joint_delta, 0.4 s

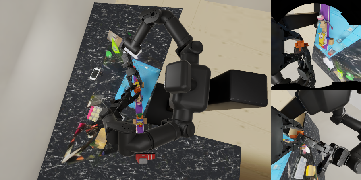R joints 81 -134 -46 -104 -78 -17 59, 278 7 266, -53 81 -25, 84 45 -31, 52. L joints 52 159 16 -103 -149 57 6, 275 13 263, -40 -72 -57, 55 -69 47, 53. Camera 245 211 1259, 4 -19 -98, -98 -21 0

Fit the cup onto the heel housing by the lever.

R498501501500499501502493 L500500500500501499499493
